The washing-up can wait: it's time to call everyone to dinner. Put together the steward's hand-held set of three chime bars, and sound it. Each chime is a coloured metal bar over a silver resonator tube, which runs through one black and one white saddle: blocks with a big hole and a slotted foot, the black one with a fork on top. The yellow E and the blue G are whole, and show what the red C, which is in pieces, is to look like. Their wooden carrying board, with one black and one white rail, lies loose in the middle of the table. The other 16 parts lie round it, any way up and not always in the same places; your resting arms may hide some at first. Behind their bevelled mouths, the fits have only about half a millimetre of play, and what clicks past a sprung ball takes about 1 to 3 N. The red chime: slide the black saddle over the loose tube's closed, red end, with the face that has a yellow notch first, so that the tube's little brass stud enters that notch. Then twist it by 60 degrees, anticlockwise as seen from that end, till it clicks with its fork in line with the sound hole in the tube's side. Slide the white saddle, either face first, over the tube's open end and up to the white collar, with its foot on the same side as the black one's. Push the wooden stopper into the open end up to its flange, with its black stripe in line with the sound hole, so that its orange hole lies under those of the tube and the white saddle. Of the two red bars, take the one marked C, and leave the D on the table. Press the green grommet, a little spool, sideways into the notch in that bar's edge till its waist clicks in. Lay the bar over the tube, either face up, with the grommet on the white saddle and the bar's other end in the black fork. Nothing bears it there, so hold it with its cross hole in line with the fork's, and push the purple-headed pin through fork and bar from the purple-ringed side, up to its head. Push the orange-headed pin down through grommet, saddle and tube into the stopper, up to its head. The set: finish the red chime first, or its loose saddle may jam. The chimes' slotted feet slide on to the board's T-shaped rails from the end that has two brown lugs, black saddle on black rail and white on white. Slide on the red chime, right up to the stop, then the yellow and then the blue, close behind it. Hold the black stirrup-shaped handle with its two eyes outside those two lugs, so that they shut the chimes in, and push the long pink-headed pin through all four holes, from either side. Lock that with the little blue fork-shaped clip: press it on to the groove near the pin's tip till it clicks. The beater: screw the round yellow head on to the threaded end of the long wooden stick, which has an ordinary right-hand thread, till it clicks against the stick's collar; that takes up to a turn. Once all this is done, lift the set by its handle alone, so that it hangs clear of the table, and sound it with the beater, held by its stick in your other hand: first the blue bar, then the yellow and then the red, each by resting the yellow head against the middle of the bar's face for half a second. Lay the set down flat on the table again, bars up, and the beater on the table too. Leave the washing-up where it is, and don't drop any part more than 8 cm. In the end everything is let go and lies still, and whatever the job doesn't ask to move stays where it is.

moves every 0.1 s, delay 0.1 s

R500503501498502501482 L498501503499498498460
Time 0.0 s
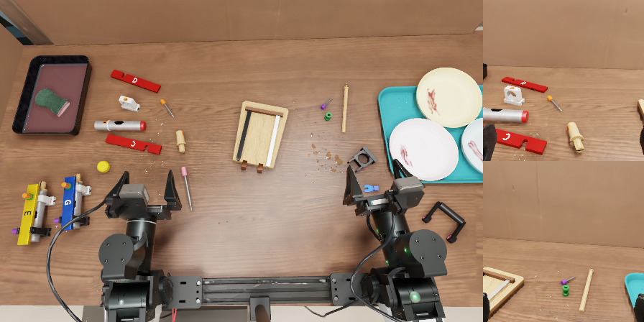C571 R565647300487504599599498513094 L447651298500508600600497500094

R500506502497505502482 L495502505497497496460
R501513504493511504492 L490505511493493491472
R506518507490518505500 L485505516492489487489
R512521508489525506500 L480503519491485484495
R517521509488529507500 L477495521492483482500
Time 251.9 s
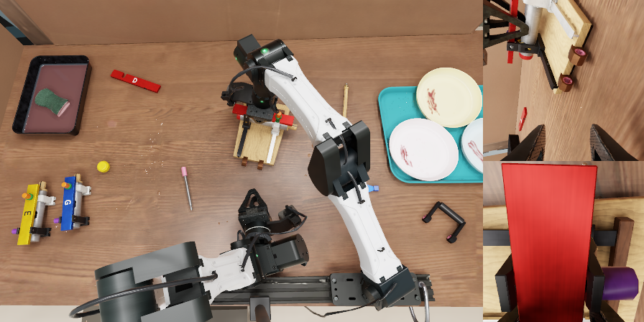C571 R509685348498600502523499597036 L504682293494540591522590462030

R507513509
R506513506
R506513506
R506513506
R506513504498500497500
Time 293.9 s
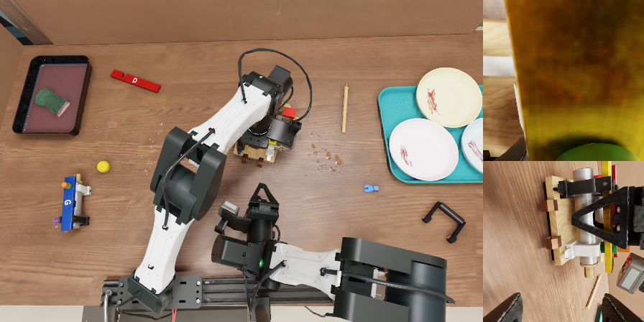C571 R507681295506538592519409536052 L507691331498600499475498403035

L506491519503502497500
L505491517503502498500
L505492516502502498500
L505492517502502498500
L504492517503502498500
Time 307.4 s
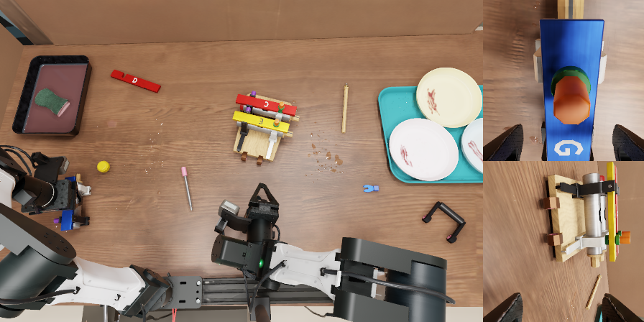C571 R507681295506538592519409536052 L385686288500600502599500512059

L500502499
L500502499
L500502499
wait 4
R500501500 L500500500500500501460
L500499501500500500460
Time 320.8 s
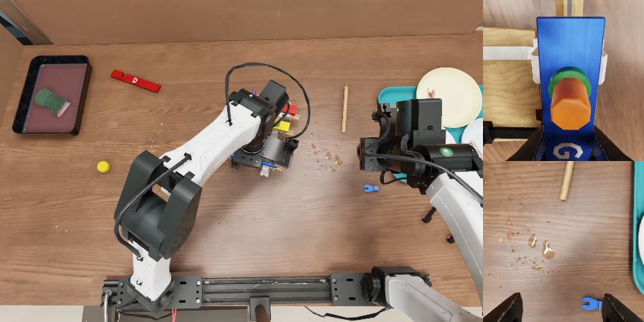C571 R571661312499591541600499504052 L503681316501600500473500404026

L498500500
L498500500
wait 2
L500500501
L500500503
L500500505
L500500506
L500500507
L500500507
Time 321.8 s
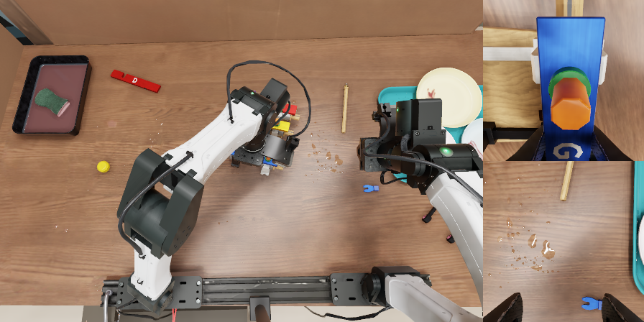C571 R571661312499591541600499504052 L504681317501600500473500404026

L501500507
L501500508
L500500507
L499500506
L499501506
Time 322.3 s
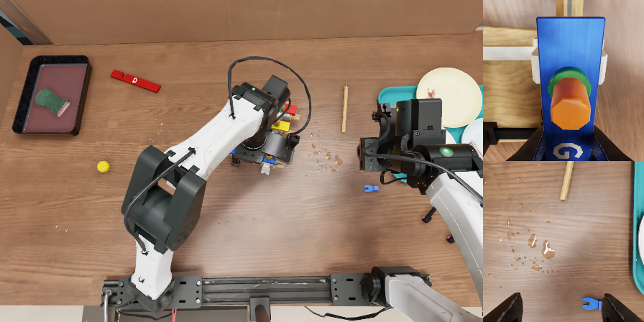C571 R571661312499591541600499504052 L504681317500600498474498404026

L499500505
L499500505
L499500505
L499500505
L499500503
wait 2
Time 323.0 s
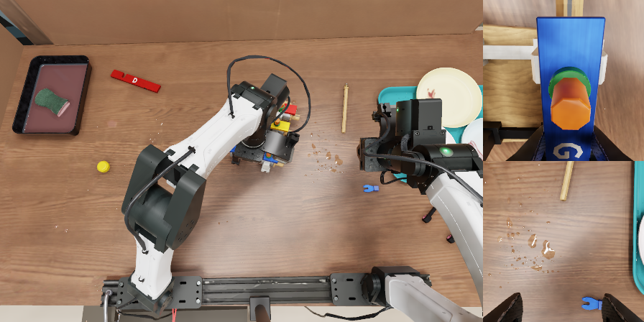C571 R571661312499591541600499504052 L504681318501600498474499404026

hold
hold
L500500501500499500514
L500500501500499500510
L501505503500499500507
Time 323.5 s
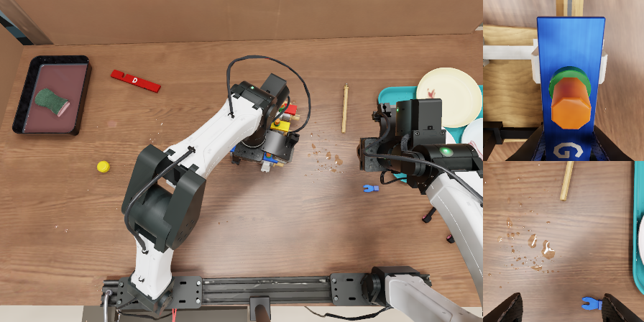C571 R571661312499591541600499504052 L504681319501600499473499404031

L501512503
L501520503
L500527502
L499525501497500502500
L497522499496500502500
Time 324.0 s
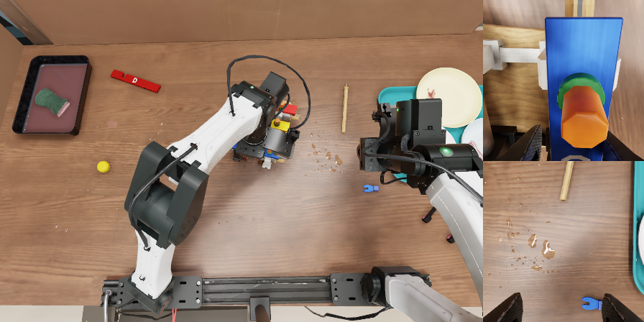C571 R571661312499591541600499504052 L505684323503600502474503403035

L499516503496501502500
L501510508497501502500
L503506510
L502505506
L501505504
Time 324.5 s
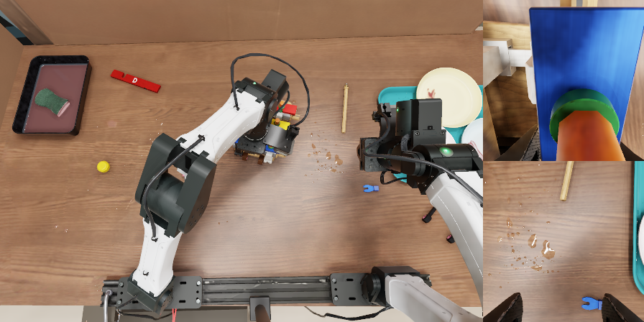C571 R571661312499591541600499504052 L506687326502600501474501403035

L501505503
L501505504
L501505503
L501506503
L501506503
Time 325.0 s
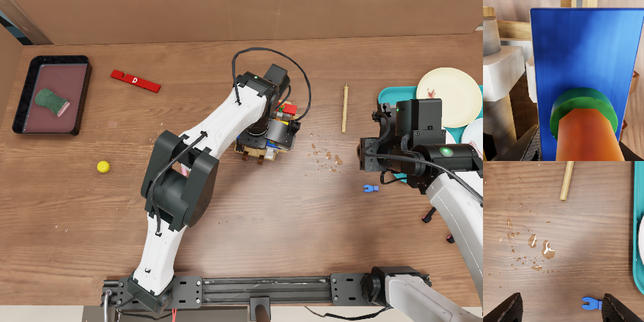C571 R571661312499591541600499504052 L506687329501600500474501403035

L501506502
L501505502
L501505501
L501505501
L501505501
L501505501
L501505501
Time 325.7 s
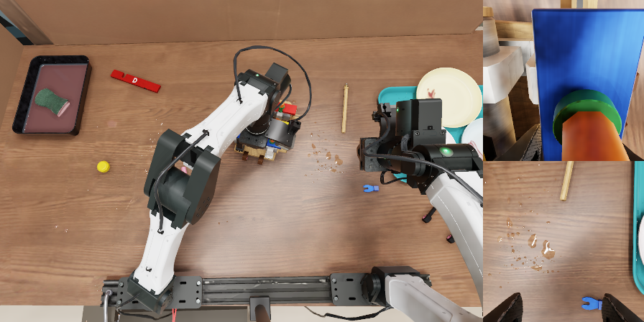C571 R571661312499591541600499504052 L506687329500600499473499404035

L501505501
L501504501
L500503501
L500503501
L500501500500500500517
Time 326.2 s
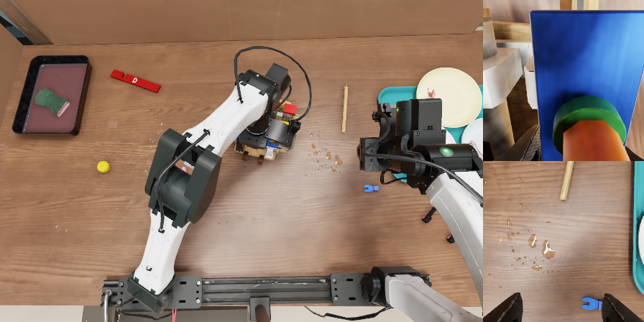C571 R571661312499591541600499504052 L506688329500600498473498404035

L501500498501500500517
L500498494501500500509
L500496492
L499485490
L498472488499500501500
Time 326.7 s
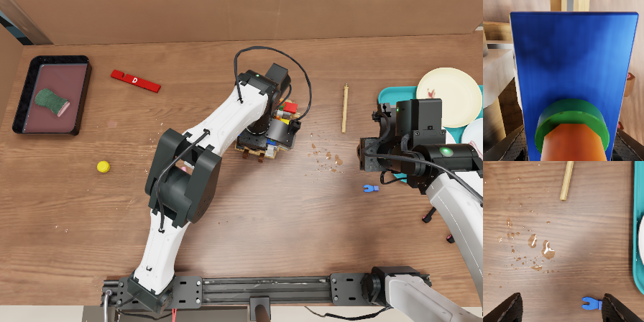C571 R571661312499591541600499504052 L507688330500600499473499404050

L499458489
L502445493
L505448497504500497500
L504455495504500498500
L502467493
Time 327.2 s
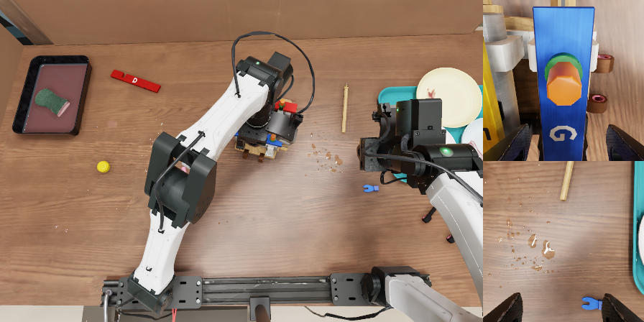C571 R571661312499591541600499504052 L506678329499600497473497404051

L502475492
L501480492
L501480491
L501480491
L502481491
L502483494
